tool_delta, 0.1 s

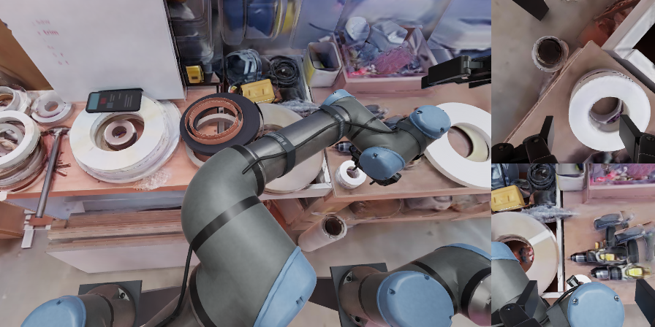R 388 351 330, -3 89 46, 100 1 5, 87. L 408 737 299, 0 100 -1, -70 0 72, 61. Camera 762, 3 91 41, 100 -3 0

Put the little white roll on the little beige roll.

R500500500500500500501 L521539468500500500526
